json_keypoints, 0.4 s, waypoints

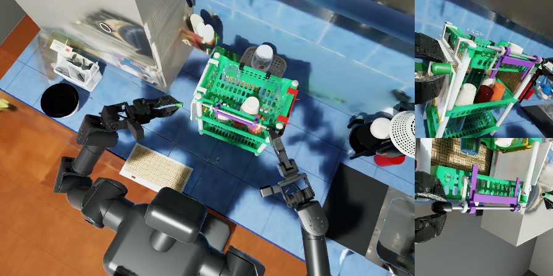R 487 -152 490, 62 76 17, -25 -2 97, 20. L 437 215 441, 71 -62 -35, -52 -13 -84, 20. Camera 124 -81 1435, 24 12 -96, 46 -89 0
{"right": {"points": [411.6, -243.0, 469.1, 491.4, -151.3, 470.6, 481.7, -152.0, 509.1]}, "left": {"points": [351.7, 288.4, 482.9, 426.2, 212.0, 424.5, 446.9, 217.0, 457.8]}}

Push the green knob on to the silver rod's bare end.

{"right": {"points": [411.4, -242.9, 469.3, 489.0, -151.5, 480.2, 484.1, -151.8, 499.6]}, "left": {"points": [370.5, 244.6, 542.8, 442.3, 167.3, 484.6, 453.9, 168.4, 500.9]}}
